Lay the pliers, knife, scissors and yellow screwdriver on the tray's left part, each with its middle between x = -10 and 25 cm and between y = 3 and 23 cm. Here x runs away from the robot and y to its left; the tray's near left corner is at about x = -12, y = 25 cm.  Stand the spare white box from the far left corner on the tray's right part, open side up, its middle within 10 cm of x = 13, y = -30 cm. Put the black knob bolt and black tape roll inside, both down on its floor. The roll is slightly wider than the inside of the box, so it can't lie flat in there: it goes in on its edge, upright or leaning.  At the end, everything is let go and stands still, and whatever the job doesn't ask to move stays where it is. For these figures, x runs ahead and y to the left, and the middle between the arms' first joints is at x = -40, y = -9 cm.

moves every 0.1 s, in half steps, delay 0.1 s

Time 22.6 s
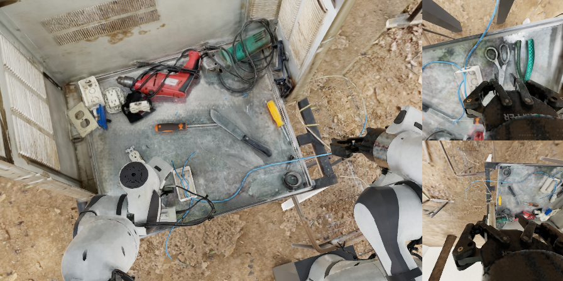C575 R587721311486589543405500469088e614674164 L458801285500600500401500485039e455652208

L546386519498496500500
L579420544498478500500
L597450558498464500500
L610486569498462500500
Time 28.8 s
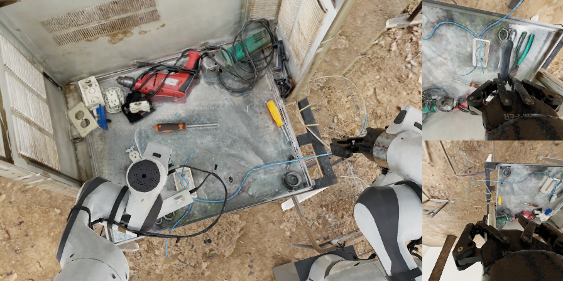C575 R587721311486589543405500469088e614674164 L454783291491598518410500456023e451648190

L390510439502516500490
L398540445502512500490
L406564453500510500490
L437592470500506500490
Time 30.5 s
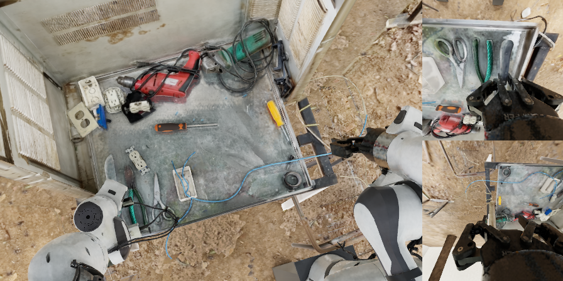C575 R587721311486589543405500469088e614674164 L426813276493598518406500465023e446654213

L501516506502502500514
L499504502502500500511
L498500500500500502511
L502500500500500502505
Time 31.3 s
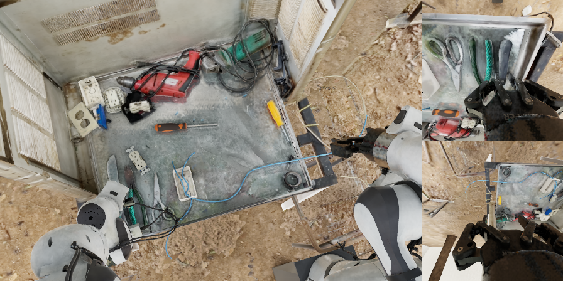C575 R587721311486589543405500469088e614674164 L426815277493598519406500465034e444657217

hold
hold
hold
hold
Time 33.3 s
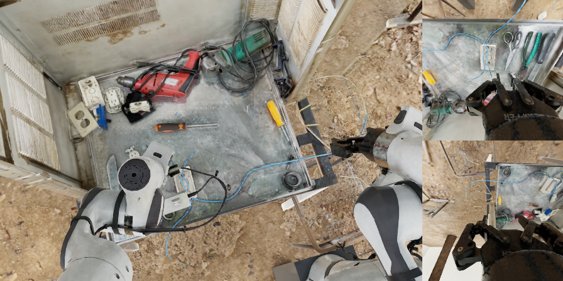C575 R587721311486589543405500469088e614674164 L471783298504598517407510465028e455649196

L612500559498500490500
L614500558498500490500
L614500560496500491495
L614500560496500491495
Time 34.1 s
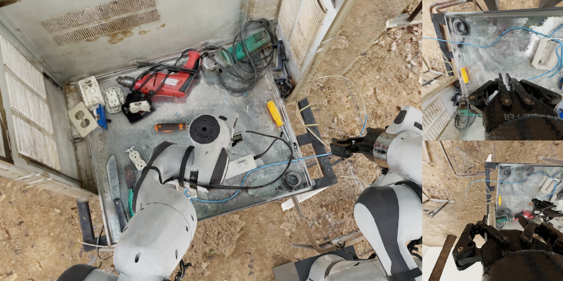C575 R587721311486589543405500469088e614674164 L519783322517597515409522464017e470660219

L612500561496500491500
L614500560496500491500
L613502563496500491500
L613506563498500490500
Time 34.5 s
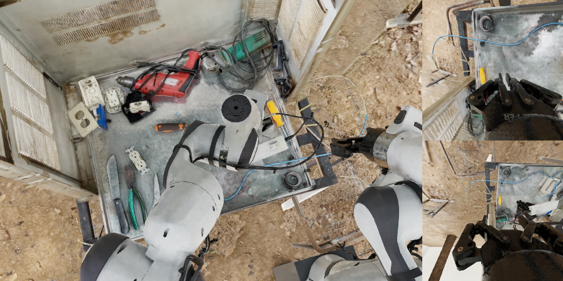C575 R587721311486589543405500469088e614674164 L542783334524596513411527464017e479671230

L606532560500500494500
L597554558505498497500
L568582549513494503500
L548588542520492507500
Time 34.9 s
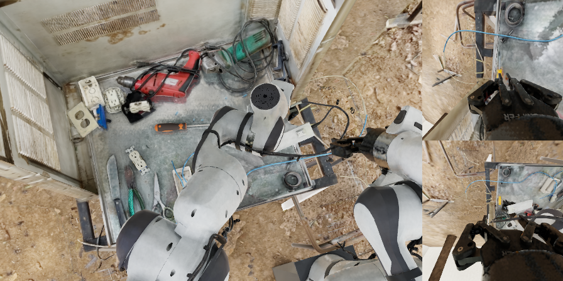C575 R587721311486589543405500469088e614674164 L563794344527595517412531464017e488686239

L521572526519492510500
L513550517514494507500
L499518511507498502500
L496502507
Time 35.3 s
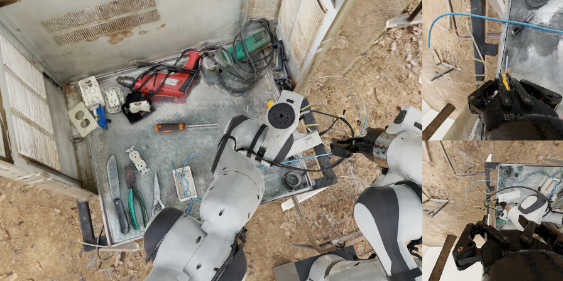C575 R587721311486589543405500469088e614674164 L566806348522594527412531464017e496695241

L495496503
hold
hold
hold
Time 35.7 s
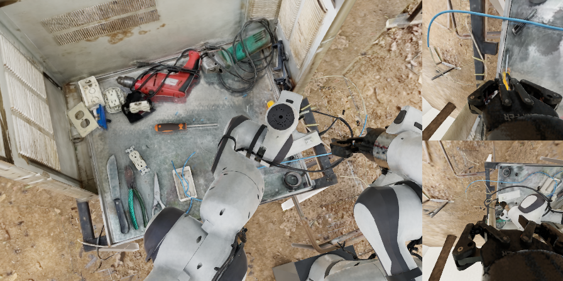C575 R587721311486589543405500469088e614674164 L566806348522594528412531464017e496696241

hold
hold
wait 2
L497506486500498500500
L496514474
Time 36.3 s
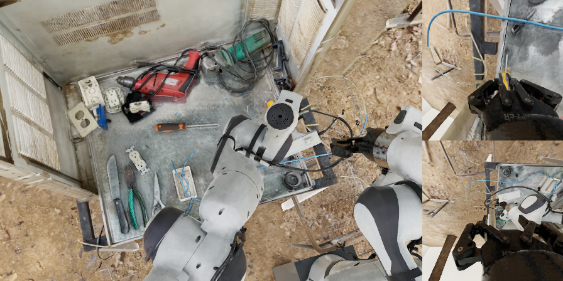C575 R587721311486589543405500469088e614674164 L565806347522594527412531463017e496695241

L496520476
L497524488
L498522500
L501524504
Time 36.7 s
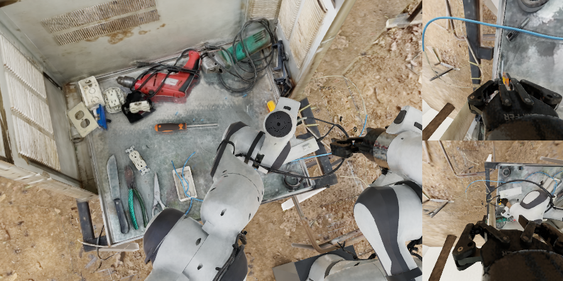C575 R587721311486589543405500469088e614674164 L564810344521594527412531463017e496695240

L505516505
L507512504
L507508504
L505508503
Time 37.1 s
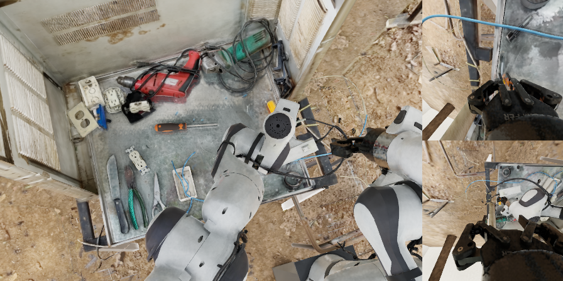C575 R587721311486589543405500469088e614674164 L565813344522594527412531463017e497697241

L503512503
L503514503
L503510503
L503504503
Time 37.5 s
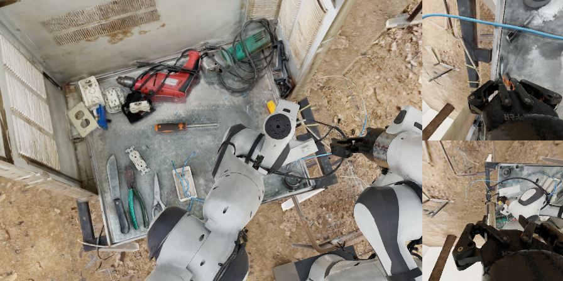C575 R587721311486589543405500469088e614674164 L565815344522594527412531463017e497698241

L502498501500498500483
L500500502500498500483
L500500500500498500486
L500500500500500500495
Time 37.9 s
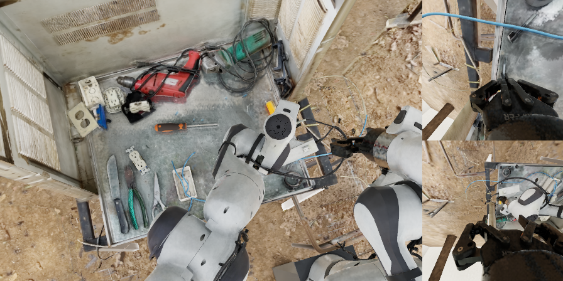C575 R587721311486589543405500469088e614674164 L566815344522594527413531463005e497699241

L500500500500500500495
hold
hold
L500480500
L500460500
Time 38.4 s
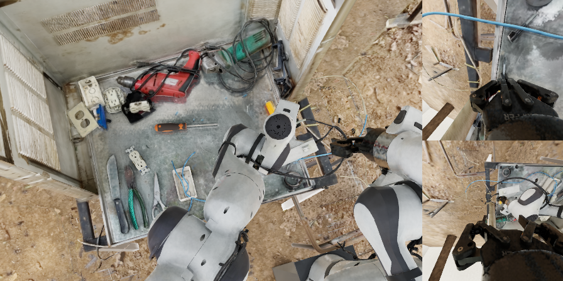C575 R587721311486589543405500469088e614674164 L566814345522594528413531463005e497697240

L498420499499498502496
L495396497498498507496
L477382491496498509496
L457384486494498510496
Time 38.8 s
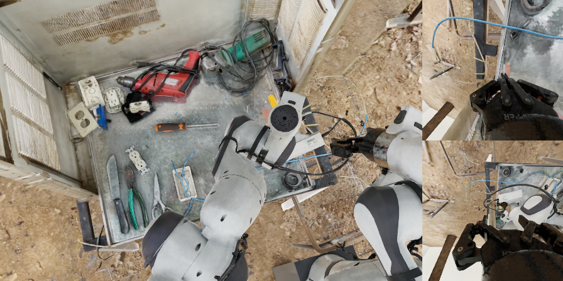C575 R587721311486589543405500469088e614674164 L565794344518595527412528461004e494687236

L413418481496498509496
L388448474496498509496
L372486468496498509496
L373496470498498507496
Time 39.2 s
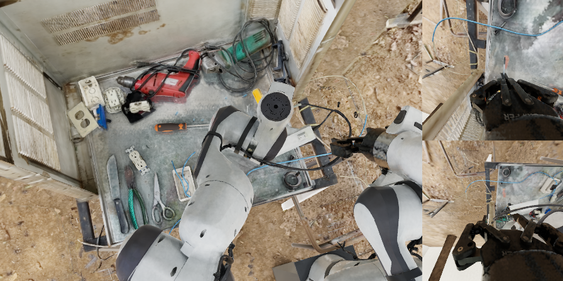C575 R587721311486589543405500469088e614674164 L544782340511597523411521459004e486673229

L373500470498498507496
L372502468498498507496
L374500468496498509496
L377500469496498509496
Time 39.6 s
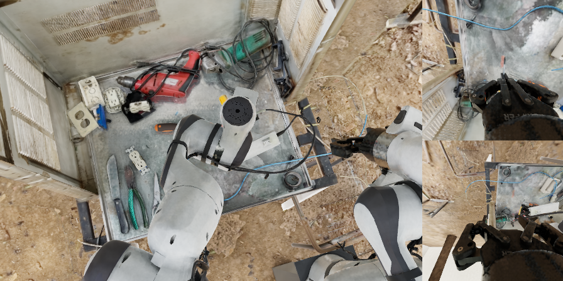C575 R587721311486589543405500469088e614674164 L518783334506598521411514456004e477664224

L373500470496498509496
L373500470498498509496
L375498469498500509496
L377500469498500507496
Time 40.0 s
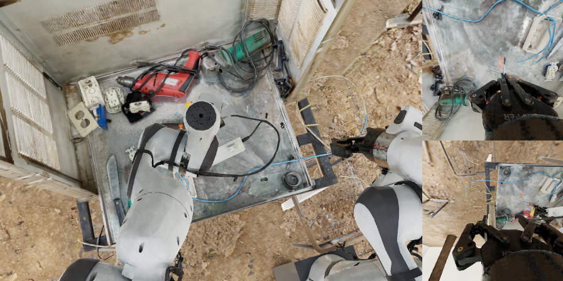C575 R587721311486589543405500469088e614674164 L491783328499598518411508454004e468659219

L375504469496498507496
L373508472496498509496
L388536472498500509496
L399560476500500506496
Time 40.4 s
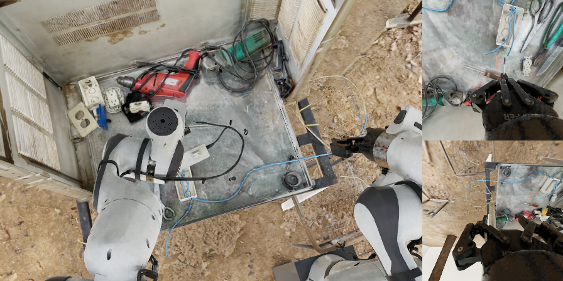C575 R587721311486589543405500469088e614674164 L465785323493599515412501452004e462657218

L425590482
L451598492
L481580497
L491558498
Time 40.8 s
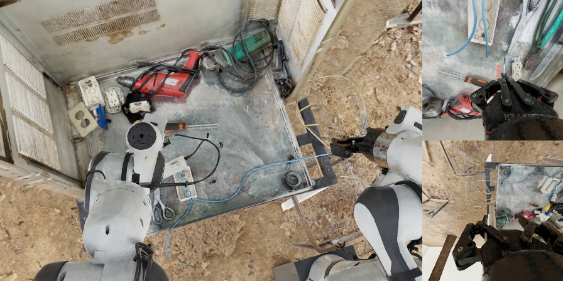C575 R587721311486589543405500469088e614674164 L453804319491598515412499452004e462661224

L498520500
L500504502
hold
hold
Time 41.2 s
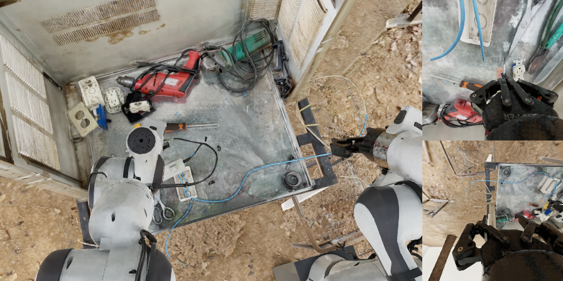C575 R587721311486589543405500469088e614674164 L453807320491598516412500452004e462663228

hold
hold
L500518498
L500536498
L500546502
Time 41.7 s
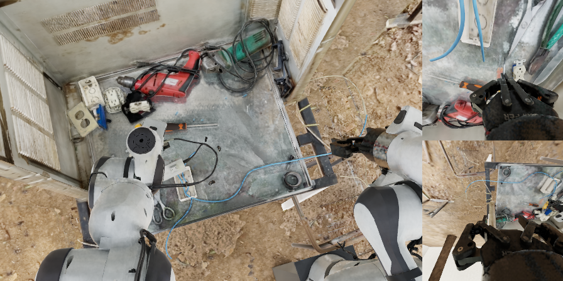C575 R587721311486589543405500469088e614674164 L453810319492599515412500452004e462664229

L501540506
L501516504500500500516
L499504502500500500516
L500498500500500500515
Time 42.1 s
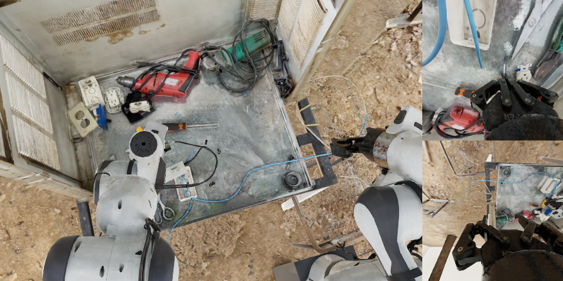C575 R587721311486589543405500469088e614674164 L453815319492598515412500452014e463667233

L500500500500500500506
hold
hold
L500480500
L500462500
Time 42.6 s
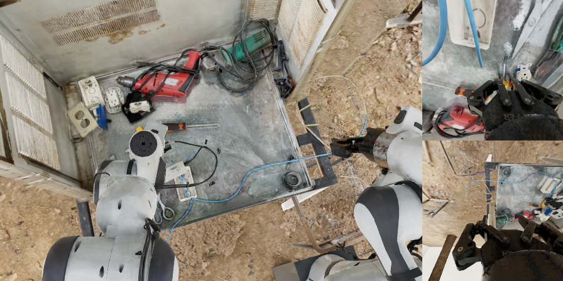C575 R587721311486589543405500469088e614674164 L453814320492598515412500452020e462666231

L496422501499502502500
L495402503499502504500
L473400532500502508500
L450414556503504512500
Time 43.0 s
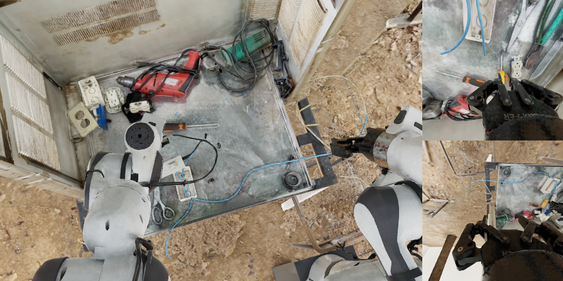C575 R587721311486589543405500469088e614674164 L451795322490598516411499454020e461661225

L427454586501504512505
L425480595501504512505
L421500604500506510511
L423502604502506510506
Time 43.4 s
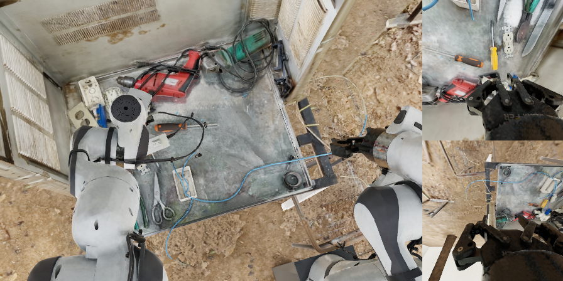C575 R587721311486589543405500469088e614674164 L436789341482597518410491457027e459664229

L422498602502504510505
L422498602501504512500
L425502603500506510500
L421502604500506510500
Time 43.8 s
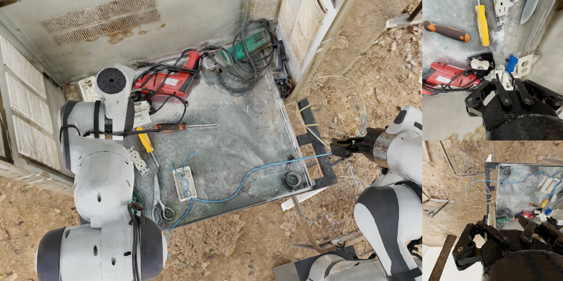C575 R587721311486589543405500469088e614674164 L419788361475595520410485460032e455677242

L424518591502504508500
L435538578
L460546553
L469540534
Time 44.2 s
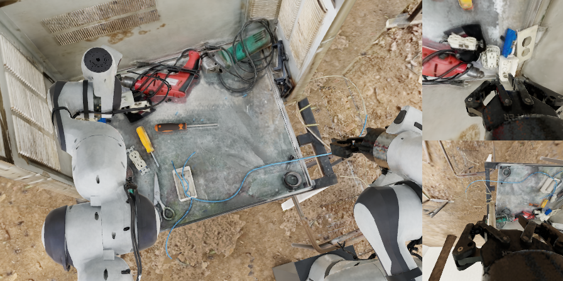C575 R587721311486589543405500469088e614674164 L405795376473594521409482461032e450691252

L491516513
L499504504
L502498501
hold
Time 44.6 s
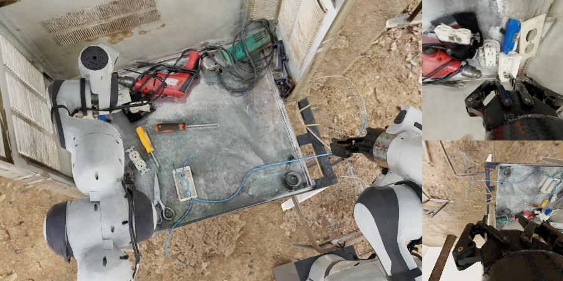C575 R587721311486589543405500469088e614674164 L404797378473594521409482461032e448697255

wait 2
L491518506
L482538511
L480554517500502502500
L484556520
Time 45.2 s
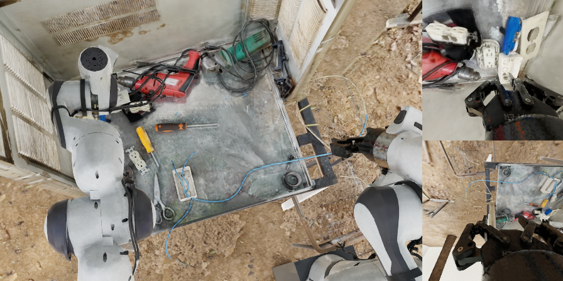C575 R587721311486589543405500469088e614674164 L401803379472594521409482462032e447702257

L494544518
L496538516
L499518511
L501506504
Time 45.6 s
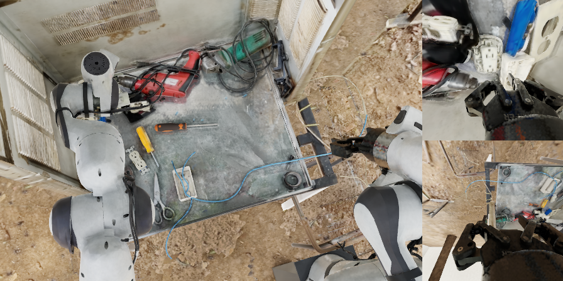C575 R587721311486589543405500469088e614674164 L400811382472594522409481463032e445709259

L502496500500500500468
L500498500500500500468
L500500500500500500471
L500500500500500500480
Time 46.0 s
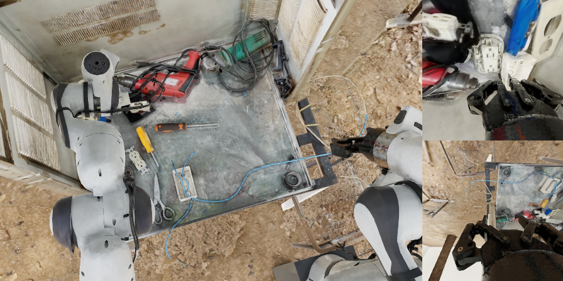C575 R587721311486589543405500469088e614674164 L400811382472594522409482462011e445710259

L500500500500500500489
hold
hold
hold
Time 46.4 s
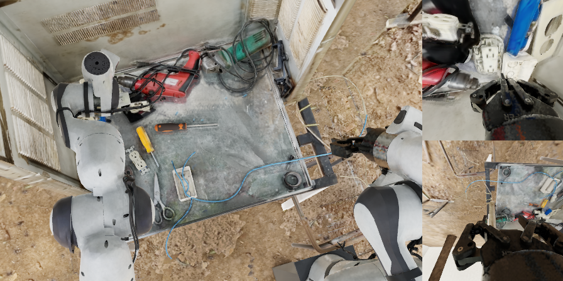C575 R587721311486589543405500469088e614674164 L401811382472594522409482463004e445709259

L499480502
L499462504
L505432503
L510418500
L527404493500504498497
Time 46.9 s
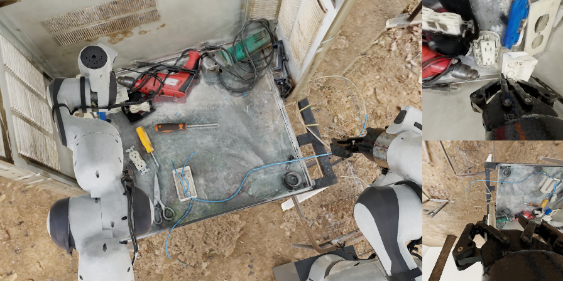C575 R587721311486589543405500469088e614674164 L401799383472593522409482462004e445703257

L538400486499508496497
L570414476499510496497
L597432469499512496497
L626470467501512496497
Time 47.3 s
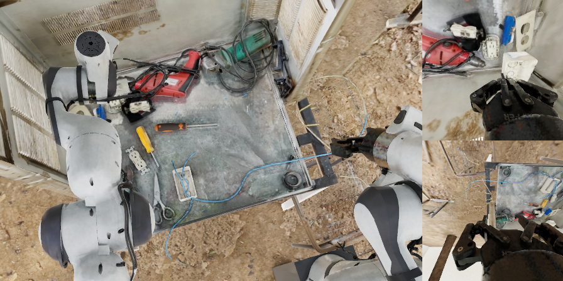C575 R587721311486589543405500469088e614674164 L414781379476594523406483469004e450689251

L626490467503512495497
L623504465501512496497
L626502467501512496497
L628498466501510496497
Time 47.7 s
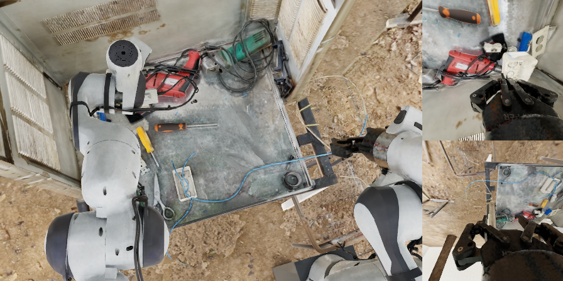C575 R587721311486589543405500469088e614674164 L440779373481595526404487477004e458679244

L626498467501510496497
L626500467501512496497
L626500468501512496497
L624500467501512498497
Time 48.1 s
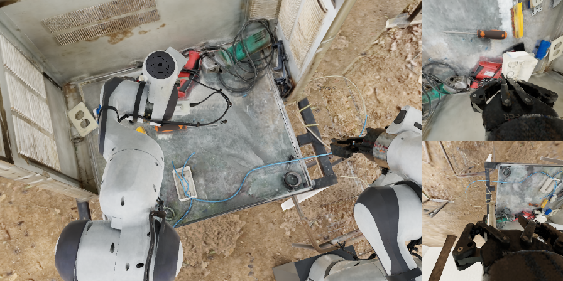C575 R587721311486589543405500469088e614674164 L466779366486595527402490486004e465674239

L624500467501512498497
L626498467503510495497
L626498467501510496497
L624500467501512496497
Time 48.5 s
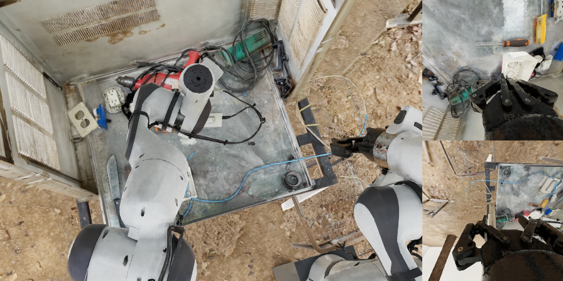C575 R587721311486589543405500469088e614674164 L492779360491595529401492494004e472672235

L626500468501512496497
L624506469501512496497
L624510467501512496497
L615538467501510496497
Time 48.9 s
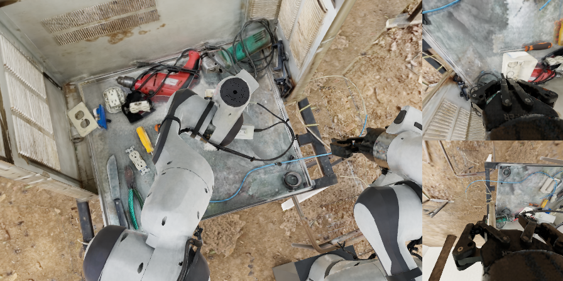C575 R587721311486589543405500469088e614674164 L518780352496595530400495503004e479673233

L605562466501508498497
L575586471
L555592474
L527572485
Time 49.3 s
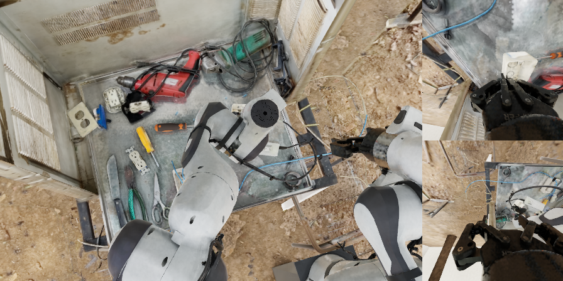C575 R587721311486589543405500469088e614674164 L535796345498595530400496507004e486678235

L516554490
L507520496
L504504499
L502496501
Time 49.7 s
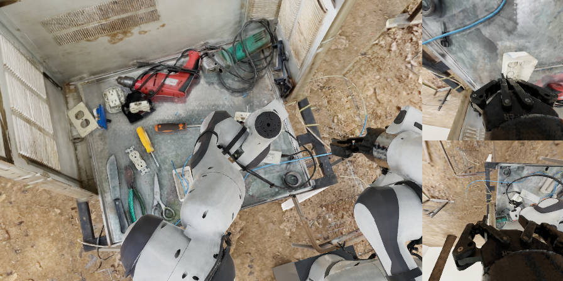C575 R587721311486589543405500469088e614674164 L536803344498595531400496507004e489682236

hold
hold
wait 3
L500518500
L500538500
